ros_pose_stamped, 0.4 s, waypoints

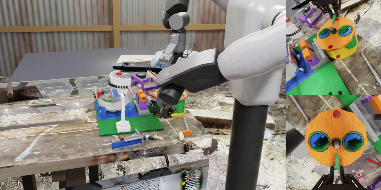R 273 -104 99, 0 -3 -100, 84 -54 2, 11. L 369 113 61, 6 -73 -68, -88 29 -38, 13. Camera 489 1137 531, -6 -93 -36, -100 6 0
right_pose: {position: {x: 0.2732, y: -0.1040, z: 0.0994}, orientation: {x: 0.877, y: 0.480, z: -0.006, w: 0.012}}
right_gripper: {position: 0.0110}
left_pose: {position: {x: 0.3694, y: 0.1130, z: 0.0612}, orientation: {x: 0.480, y: -0.782, z: 0.355, w: 0.180}}
left_gripper: {position: 0.0135}

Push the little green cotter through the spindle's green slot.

right_pose: {position: {x: 0.2777, y: -0.0962, z: 0.0894}, orientation: {x: 0.878, y: 0.478, z: -0.006, w: 0.009}}
right_gripper: {position: 0.0000}
left_pose: {position: {x: 0.3692, y: 0.1138, z: 0.0604}, orientation: {x: 0.479, y: -0.782, z: 0.355, w: 0.180}}
left_gripper: {position: 0.0124}
